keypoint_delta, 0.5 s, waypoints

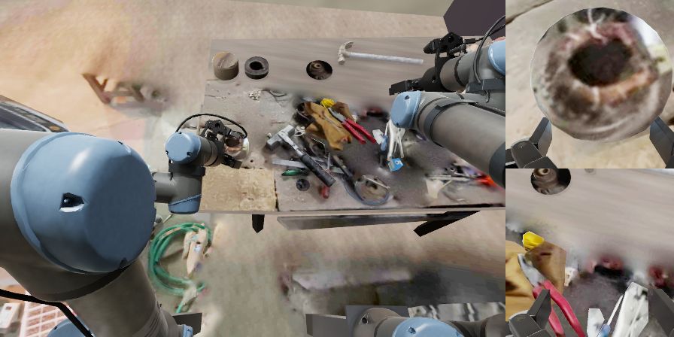R 455 573 579, -10 82 56, 99 2 16, 88. L -100 758 454, 22 87 43, 89 0 -46, 86. Camera 778, -1 88 48, 100 1 0

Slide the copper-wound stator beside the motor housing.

R500500500504500501496500499 L526502545500497506508497503
